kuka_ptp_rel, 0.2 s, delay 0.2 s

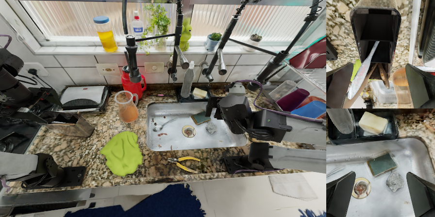R joints 55 51 25 -14 56 32, 236 -295 140, 93 -13 -36, -13 -99 4, 86. L joints 16 82 72 -80 -2 -66, 219 432 163, 0 3 -100, 99 -14 -1, 87. Camera -83 0 561, 60 -7 -79, -7 -100 3

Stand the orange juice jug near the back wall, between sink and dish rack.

R: PTP_REL {A1 4.45, A2 6.66, A3 4.62, A4 -1.48, A5 1.91, A6 3.81}
R: GRIP(86.8)
